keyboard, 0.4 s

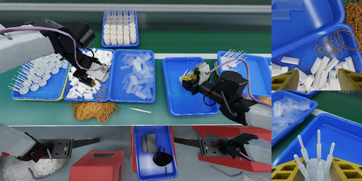R 250 476 259, -50 44 74, 83 0 56, 28. L -174 457 241, 23 97 -7, -40 3 -92, 51. Camera 576, 1 93 37, 100 -1 0

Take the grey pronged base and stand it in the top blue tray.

R> d1 f19 s1 e2 x4 L> a3 f15 w2 i1 j2 x4
